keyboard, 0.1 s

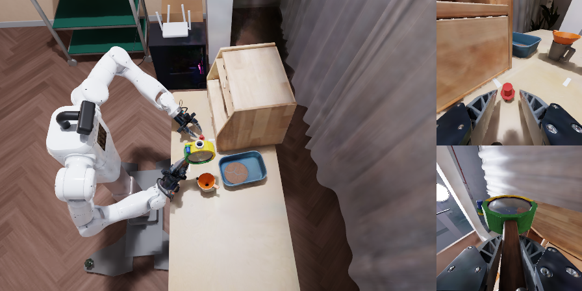R -150 1220 550, 60 -61 52, 66 74 10, 24. L -107 1377 790, 69 53 -49, -58 0 -81, 39. Camera 1431, 1 89 46, 100 -1 0

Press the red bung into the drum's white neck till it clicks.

R> x24 L> d6 f5 s4
